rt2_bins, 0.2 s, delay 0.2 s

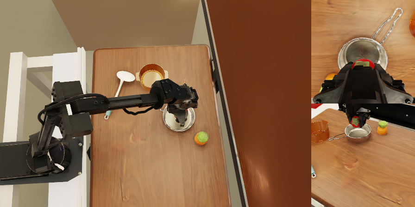R 368 89 63, 1 0 -100, 4 100 0, 36. Camera 277 -122 829, 3 30 -95, 100 -10 0

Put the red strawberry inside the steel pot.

0 128 129 118 128 129 128 255
